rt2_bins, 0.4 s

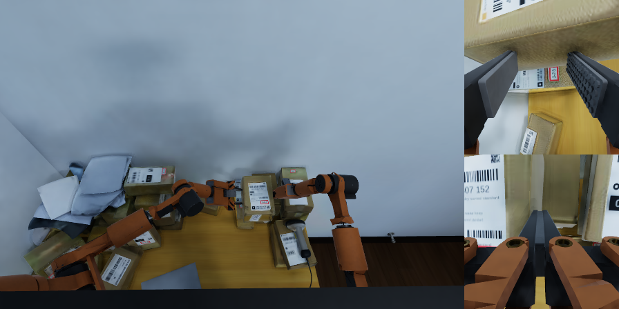R 522 -182 290, 42 20 -89, 9 -98 -18, 0. L 529 -38 276, 35 -56 -75, -91 -1 -42, 47. Base. Camera 59 1 1065, 66 -1 -75, -1 -100 0

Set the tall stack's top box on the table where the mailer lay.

0 112 137 128 128 128 128 255 113 137 128 129 128 128 86 128 128 128
